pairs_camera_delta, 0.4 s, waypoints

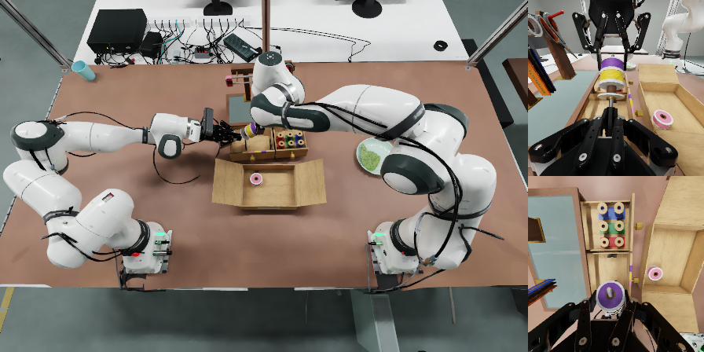R -26 -207 976, -12 37 92, 7 93 -37, 57. L -116 -175 1037, 91 9 41, 7 93 -36, 18. Camera 1027, -1 -37 -93

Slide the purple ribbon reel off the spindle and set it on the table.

R: position x=+9 y=+0 z=-5 rotation rx=+0.0 ry=-0.5 rz=+0.2 grip=-40 | L: rotation rx=+0.0 ry=+0.0 rz=+0.1 grip=-17
